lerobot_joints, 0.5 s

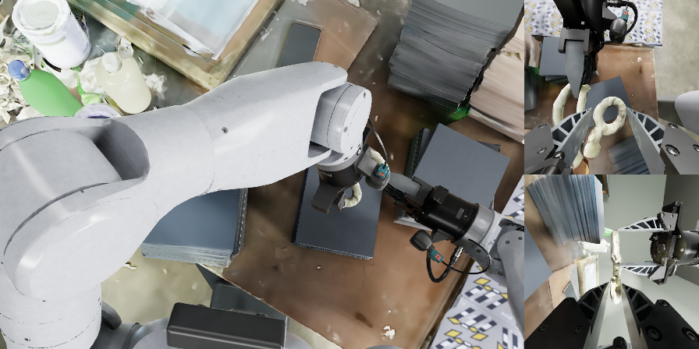R joints 22 14 -50 -113 -44 -46 -36, 322 -189 250, 39 92 0, 0 0 100, 15. L joints 119 99 -131 -98 -108 11 -47, 290 -136 258, -12 -32 -94, -94 34 0, 51. Camera 109 -26 1010, 24 4 -97, 16 -99 0
{"right_j1.pos": 21.6, "right_j2.pos": 14.1, "right_j3.pos": -49.9, "right_j4.pos": -113.4, "right_j5.pos": -44.5, "right_j6.pos": -46.4, "right_j7.pos": -35.6, "right_grip.pos": 18, "left_j1.pos": 118.9, "left_j2.pos": 99.2, "left_j3.pos": -131.5, "left_j4.pos": -97.5, "left_j5.pos": -108.3, "left_j6.pos": 10.7, "left_j7.pos": -47.3, "left_grip.pos": 61}

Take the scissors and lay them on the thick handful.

{"right_j1.pos": 21.6, "right_j2.pos": 14.2, "right_j3.pos": -49.5, "right_j4.pos": -113.5, "right_j5.pos": -44.3, "right_j6.pos": -46.6, "right_j7.pos": -35.3, "right_grip.pos": 0, "left_j1.pos": 118.9, "left_j2.pos": 99.2, "left_j3.pos": -131.5, "left_j4.pos": -97.5, "left_j5.pos": -108.3, "left_j6.pos": 10.7, "left_j7.pos": -47.3, "left_grip.pos": 80}
